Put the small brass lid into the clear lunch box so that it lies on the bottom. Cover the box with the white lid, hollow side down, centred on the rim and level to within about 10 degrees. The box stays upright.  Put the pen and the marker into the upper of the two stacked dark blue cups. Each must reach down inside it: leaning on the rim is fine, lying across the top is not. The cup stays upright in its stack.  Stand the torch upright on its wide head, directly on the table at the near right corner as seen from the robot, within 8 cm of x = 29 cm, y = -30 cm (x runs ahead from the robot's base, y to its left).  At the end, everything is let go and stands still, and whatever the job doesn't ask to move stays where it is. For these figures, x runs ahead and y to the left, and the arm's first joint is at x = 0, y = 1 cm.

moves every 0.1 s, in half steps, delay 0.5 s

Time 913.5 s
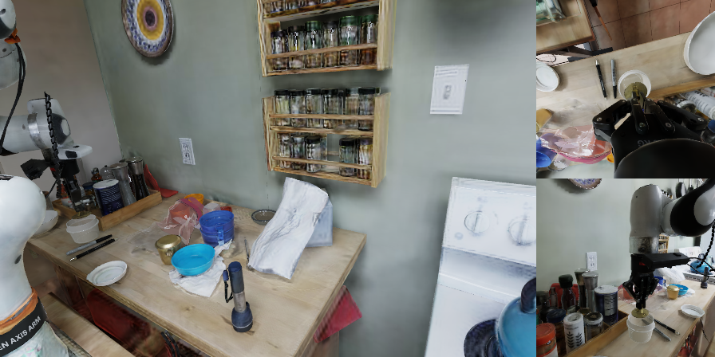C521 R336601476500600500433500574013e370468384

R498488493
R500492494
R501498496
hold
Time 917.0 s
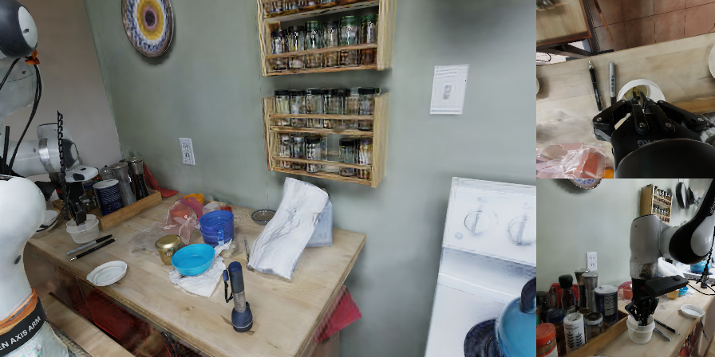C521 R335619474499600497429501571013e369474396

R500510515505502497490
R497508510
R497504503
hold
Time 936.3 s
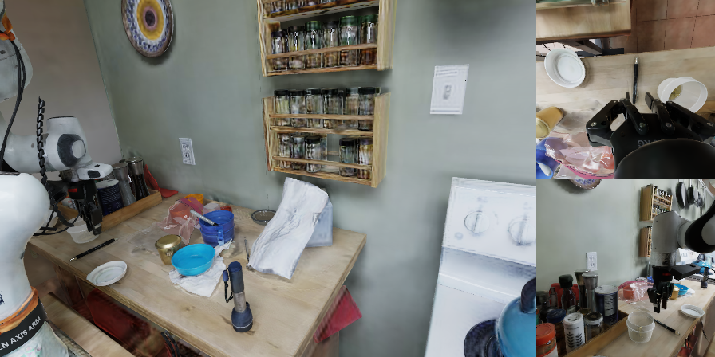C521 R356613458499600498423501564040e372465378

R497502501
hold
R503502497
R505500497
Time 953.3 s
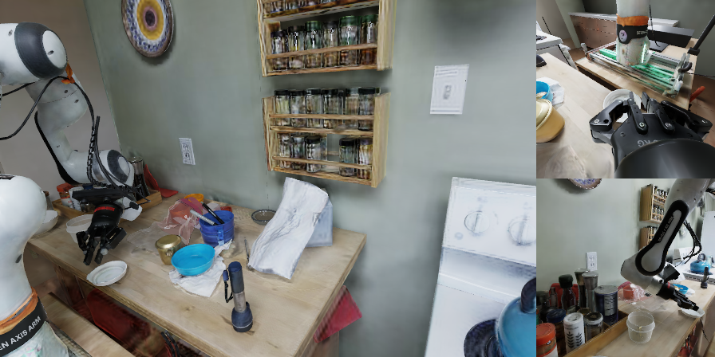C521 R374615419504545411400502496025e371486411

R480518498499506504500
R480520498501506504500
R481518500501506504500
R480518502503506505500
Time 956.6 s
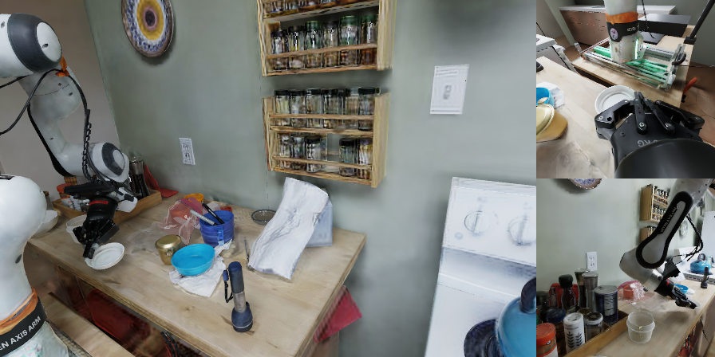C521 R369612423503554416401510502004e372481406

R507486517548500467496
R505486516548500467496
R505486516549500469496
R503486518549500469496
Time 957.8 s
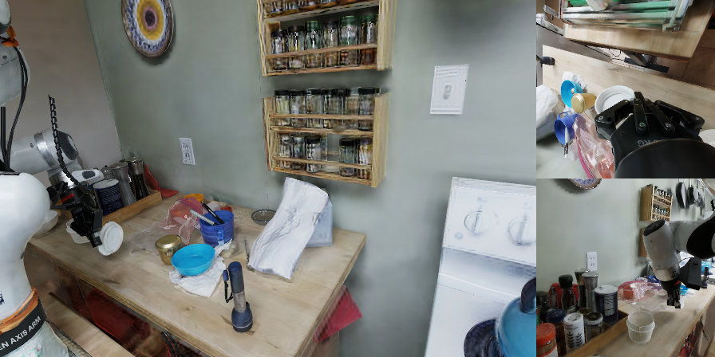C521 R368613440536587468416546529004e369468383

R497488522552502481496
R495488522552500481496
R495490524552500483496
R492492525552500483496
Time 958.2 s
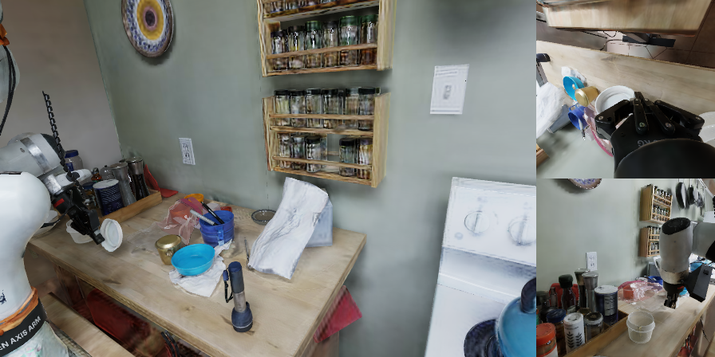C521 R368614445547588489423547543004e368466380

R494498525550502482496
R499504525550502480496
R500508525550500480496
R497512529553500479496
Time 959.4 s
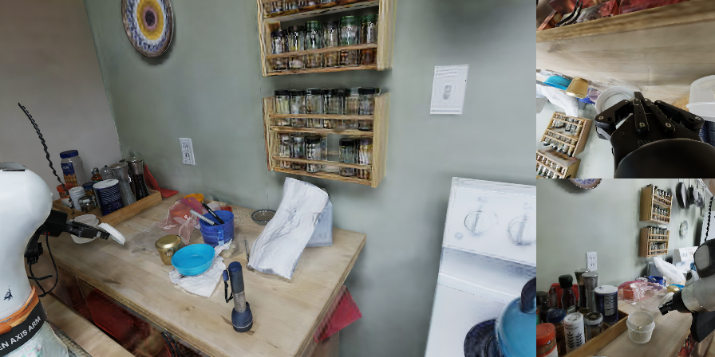C521 R366616457568558544436517575004e357471387

R499506510506494494496
R499506510504494493496
R500502508504494493496
R500498508504494493496
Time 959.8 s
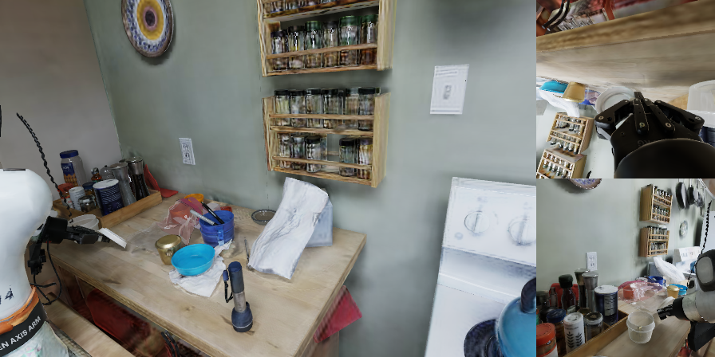C521 R366619459569554548437512577004e353475391

R500496506504492495497
R498496506502492494497
R500496506502494494497
R501496504502494494497
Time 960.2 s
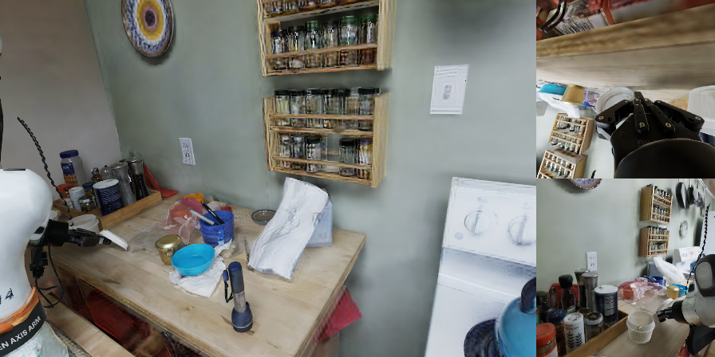C521 R366621459570553548438512577004e352477393

R501496504501494496497
R501494504
R503494503
R504494501
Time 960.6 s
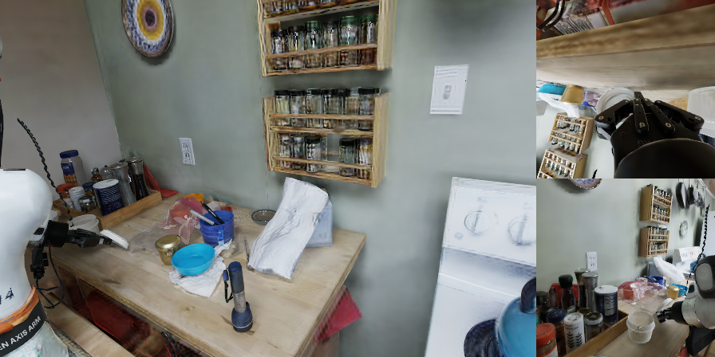C521 R366622459570552549437511577004e351478394

R504496499
R503496499
R503496499
hold
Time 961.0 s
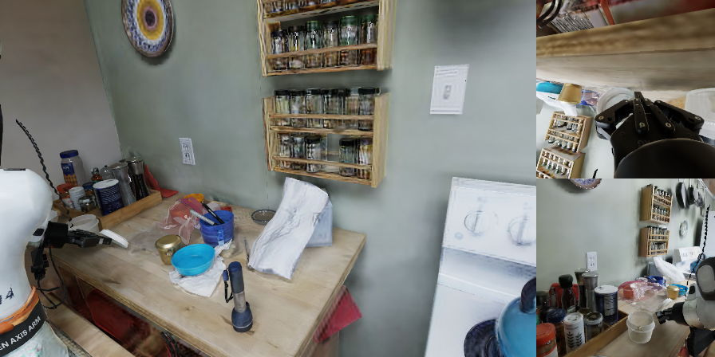C521 R365622460569551551436512576004e350478394

hold
hold
hold
hold
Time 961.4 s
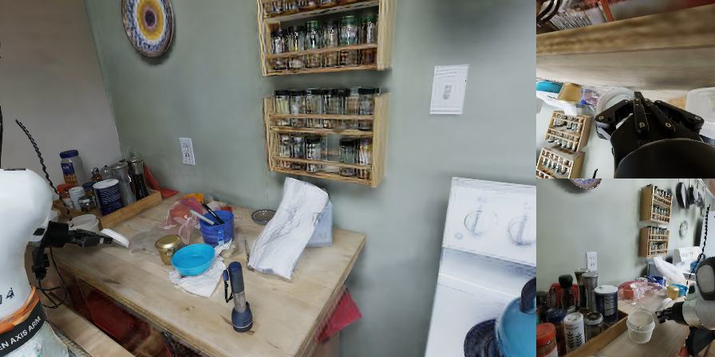C521 R366621460570550551436512576004e350478394

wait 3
R498496499500500500527
R498498499500500500527
R498498499500500500525
R500500500500500500516
R499500497500500500507
hold
R497502497
R497502497
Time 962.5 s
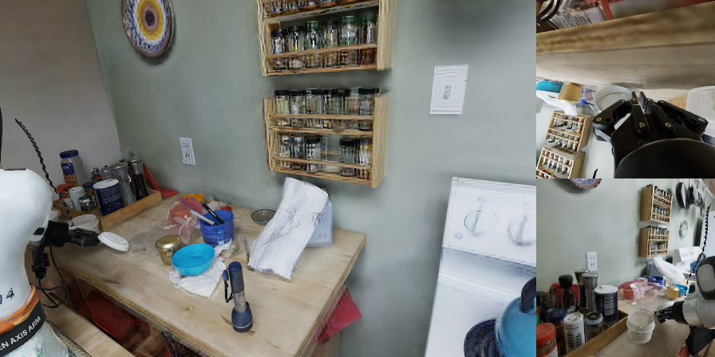C521 R366621460570550551436512576018e351478394

R488502492
R479502485
R471502478
R469502473
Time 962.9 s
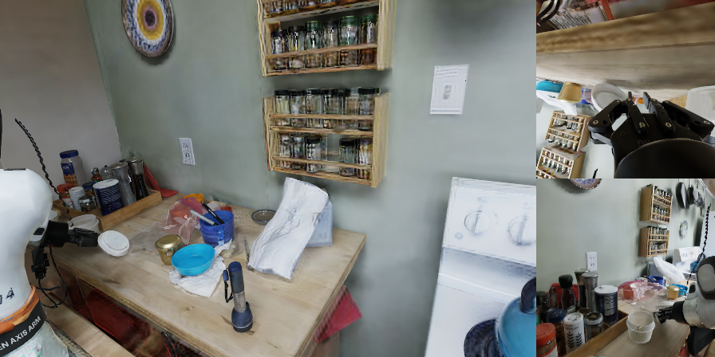C521 R366621460569550552435512575030e350477393

R468500469
R470498470
R479476473496504501500
R486456477491504501500
R500454479475502507500
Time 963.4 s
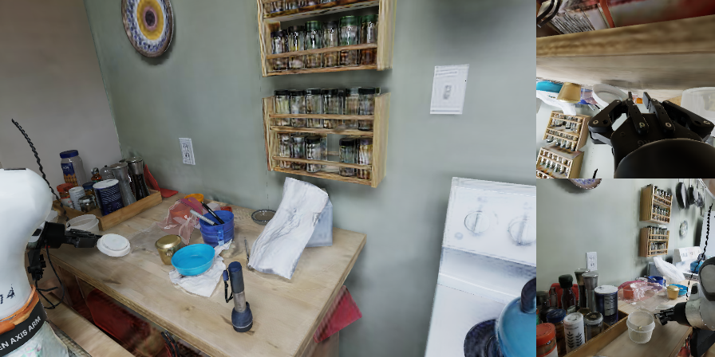C521 R363621459569550553434512574030e350477393

R510458482462498509500
R516474482452496514500
R522486482448494517500
R524492482446494519500
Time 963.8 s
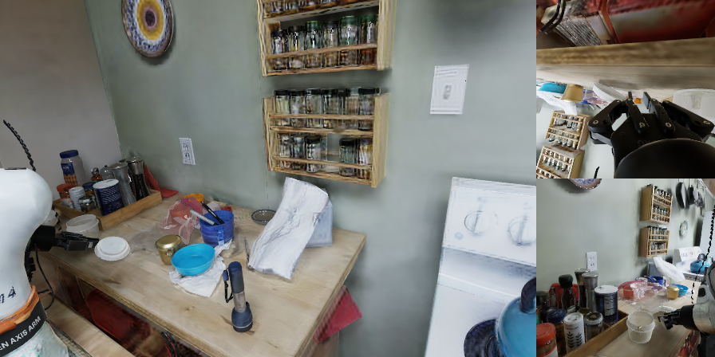C521 R358620455568551552434512574030e350476390

R522496482445492521500
R520498483447492521500
R517498484449490522500
R519496485450486524540
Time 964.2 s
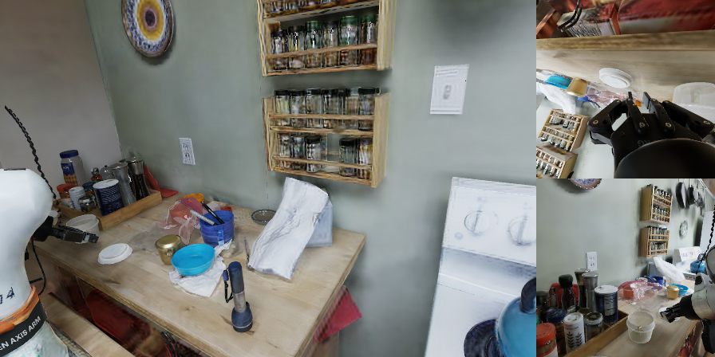C521 R359615454566560544433521571030e356471385

R519496485452482527540
R521496486457480531540
R523494486461478532540
R523494486466474535538
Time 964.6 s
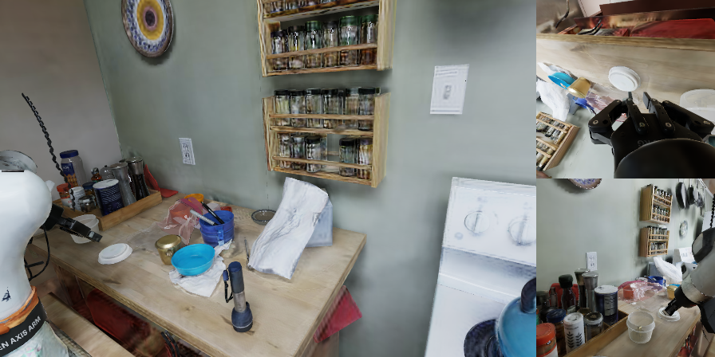C521 R363614451559575529428533562030e363467380

R523492486468472536529
R524492489474472538521
R524494489477470539512
R518494495487478529500
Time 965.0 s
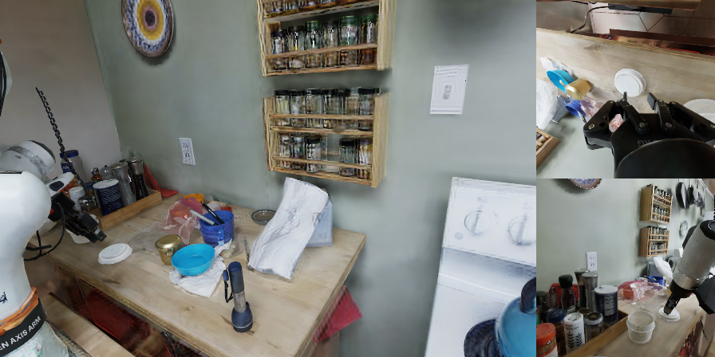C521 R366614448546588512418536545059e369465376

R518498495492480527500
R514502496494480527500
R513504498494480525500
R516506501498480527500
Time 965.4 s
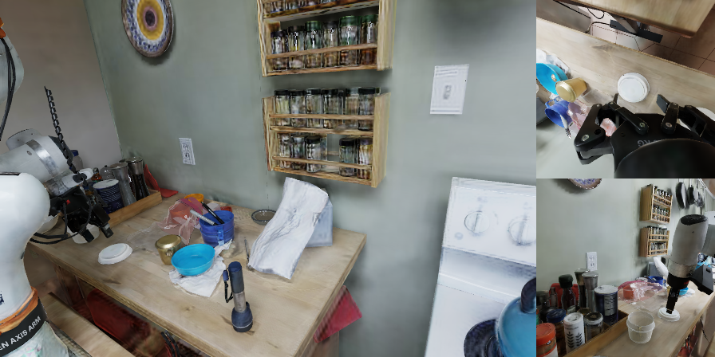C521 R369614446531595503409528530087e373463372

R516508501500480527500
R518508502502480528500
R516504503502486520500
R513500506503492511500
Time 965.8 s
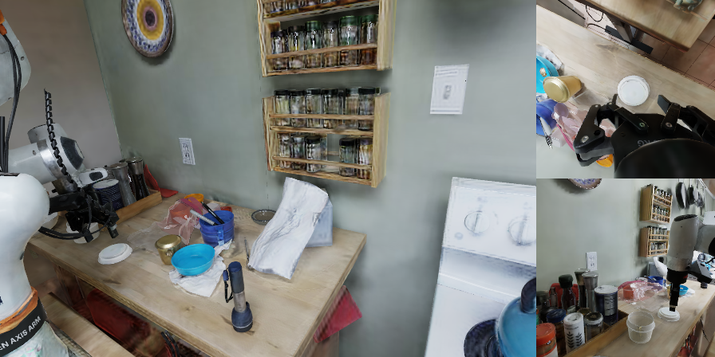C521 R371615444515599499403515516088e376463369

R506498508503496505500
R503496511
R503496511
R503496511
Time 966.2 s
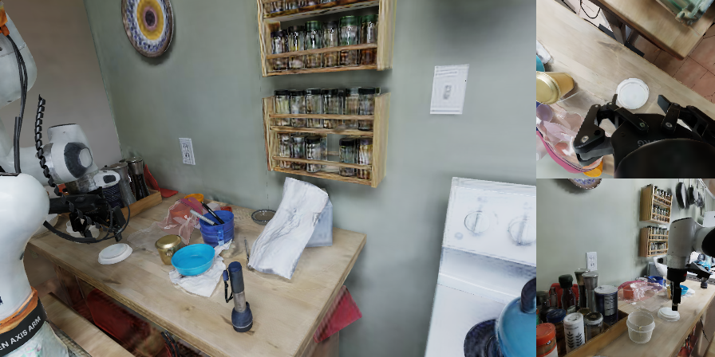C521 R372616443504600498400504508088e377463369

R503498509
R504498508
R503498505
R503500503
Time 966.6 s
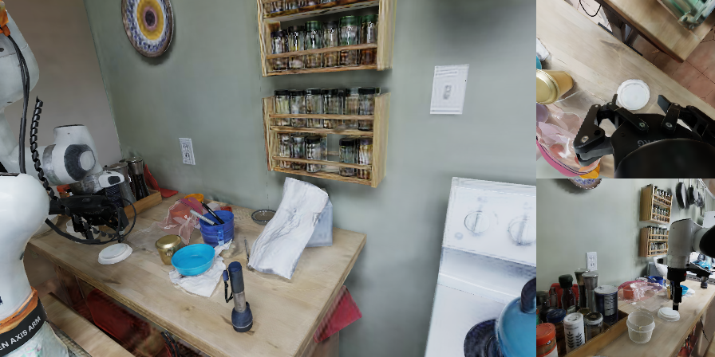C521 R373616443501600499400501505088e378463369

hold
hold
hold
hold
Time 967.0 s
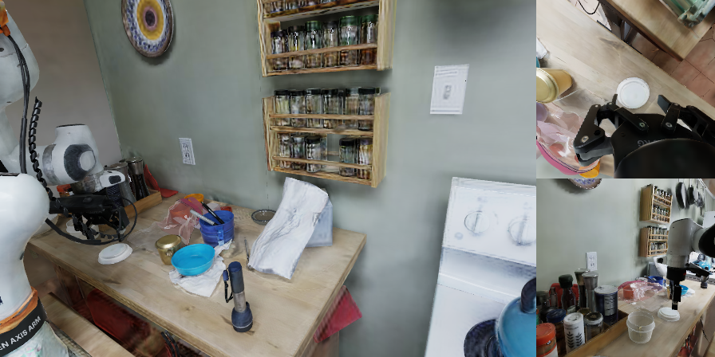C521 R373616444500600500400500505088e378463369

R503516511
R503530518
R504538520
R505546518
R504550514
R501546511
R498542508
R496538507
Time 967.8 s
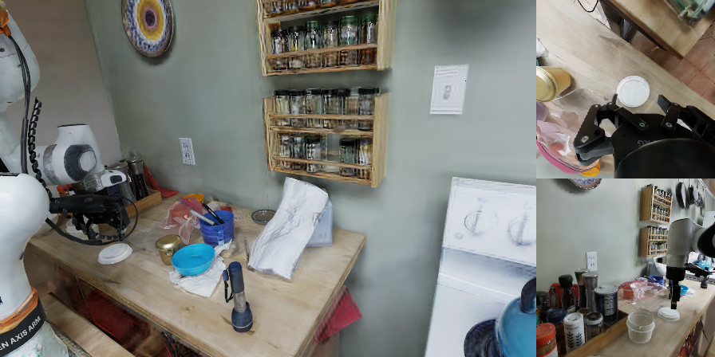C521 R373616445499600501400499505088e377463370

R492530504
R492528504
R491528503
R491528503
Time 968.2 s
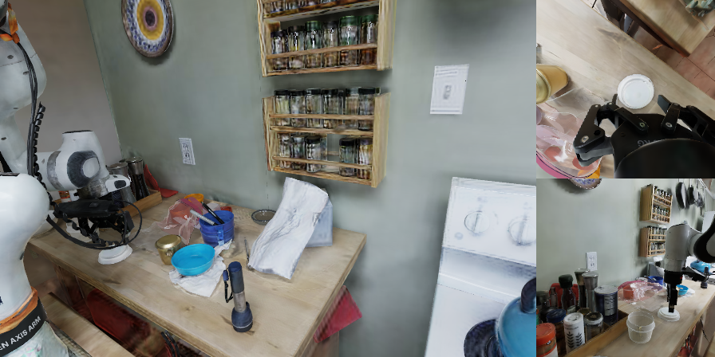C521 R374621447500600501400500506088e376465376

R493526502
R493524502
R493520502
R493516502
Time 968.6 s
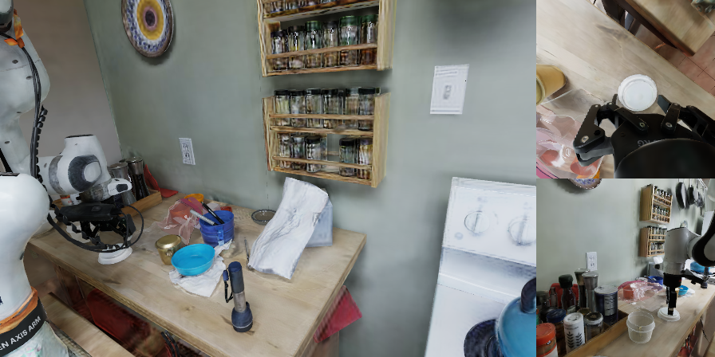C521 R375624447500600500400500506088e375466380

R493514502
R493514502
R495512503
R497510501
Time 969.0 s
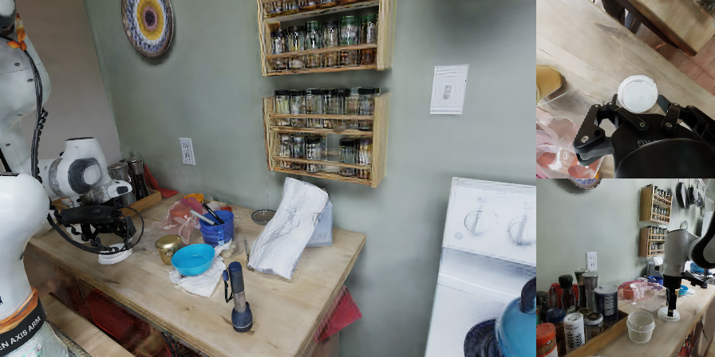C521 R374625447500600500400500505088e374466382

R499506502
hold
hold
hold
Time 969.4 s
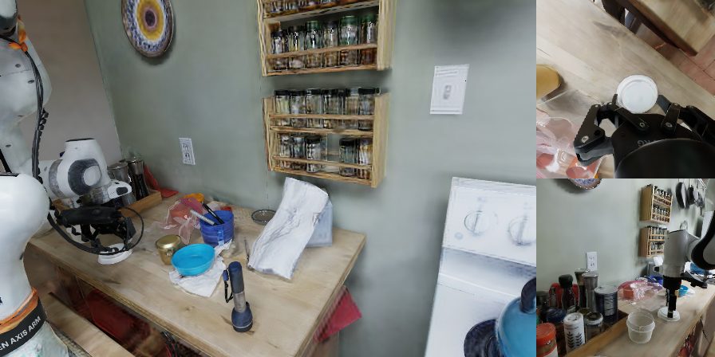C521 R374626447500600500400500505088e374467383

hold
R499496497
R499496497
R499496497
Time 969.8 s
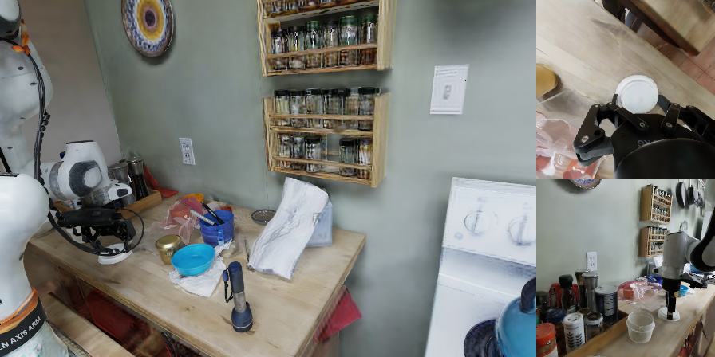C521 R374628447500600499400500505088e373468385

R499496497
R499496497
R499496497499500502460
R499496497499500502460
R499496497500500500460
R501496496500498500460
R501488496500498500460
R501478496
R499452497
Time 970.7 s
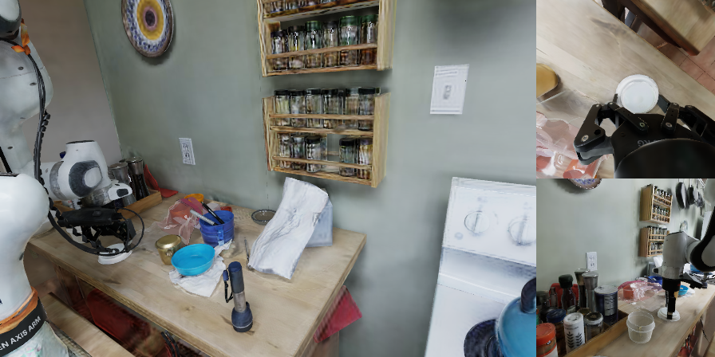C521 R373627448500600500400500506086e373468385

R495428496
R487412500497498495490
R480404504499498491490
R469408511499500489490
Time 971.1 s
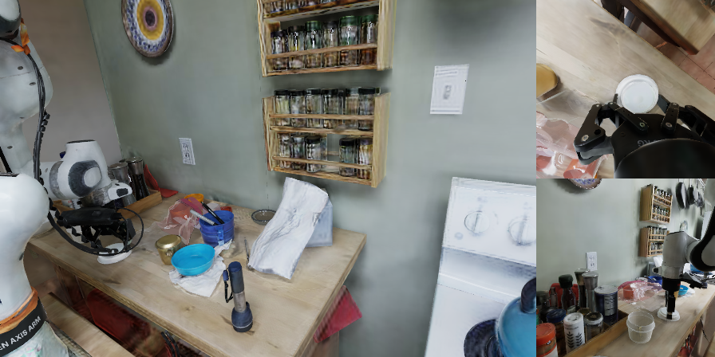C521 R373627448500600500400500506086e374467383

R459414518499500489490
R443434528499498489490
R433450534498498487490
R427472540498498487490
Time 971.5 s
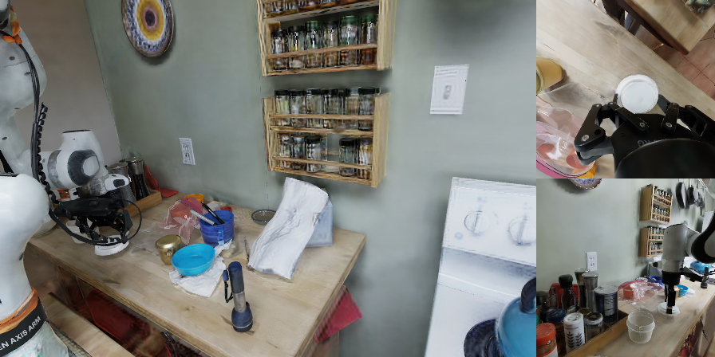C521 R372619449500600500400500503086e375465376

R424486543497500484490
R424496548497500484490
R425506552497500484490
R424510556497498484490
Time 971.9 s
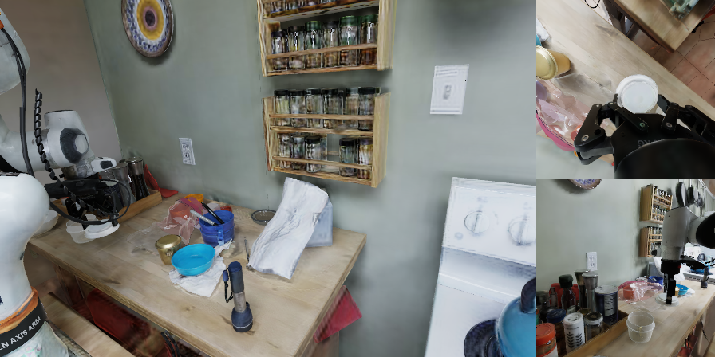C521 R365607452504600501400504500086e377462366

R423512558497498484490
R423514560495500484490
R423512560497500484490
R446514546496502486490
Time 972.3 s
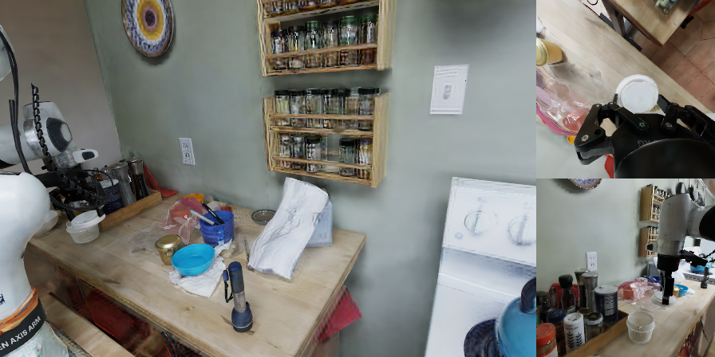C521 R354601457508600502400508498086e374462367

R451518543496500486490
R456520541498500487490
R456520539498502487490
R466520529498502487490
